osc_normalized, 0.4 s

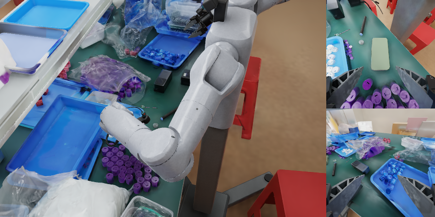R 255 -491 194, 71 42 -56, 50 -86 -1, 82. L 231 174 78, -23 -48 -85, -91 42 0, 83. Camera -85 931 1024, 23 -69 -68, -95 -32 0

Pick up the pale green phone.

[0.000, 0.000, 0.000, 0.000, 0.000, 0.000, -0.98, -0.004, -0.008, -0.010, 0.000, 0.000, 0.000, -1.00]
